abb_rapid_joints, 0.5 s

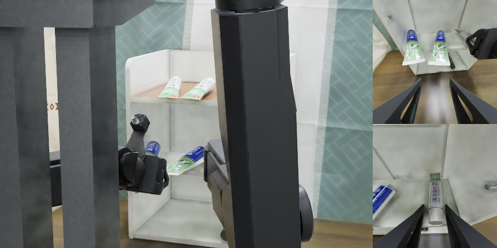R joints -8 3 27 -86 -5 -28 22, 497 -101 186, 94 0 -35, -1 -100 0, 41. L joints -7 -9 -42 104 0 36 -28, 354 57 180, 90 -10 -42, -11 -99 1, 55. Camera -768 -379 532, 93 30 -20, 31 -95 0
T_ROB_R: MoveAbsJ [-7.7,3.0,27.1,-86.5,-5.2,-27.7,22.4], vmax, fine, tool0;
T_ROB_R: g_MoveTo 40.7;
T_ROB_L: MoveAbsJ [-7.4,-8.7,-42.3,103.9,0.0,36.3,-27.7], vmax, fine, tool0;
T_ROB_L: g_MoveTo 55.5;

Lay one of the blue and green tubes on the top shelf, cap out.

T_ROB_R: g_MoveTo 41.6;
T_ROB_L: MoveAbsJ [-5.3,-10.8,-43.2,104.5,1.7,33.1,-28.9], vmax, fine, tool0;
T_ROB_L: g_MoveTo 73.1;
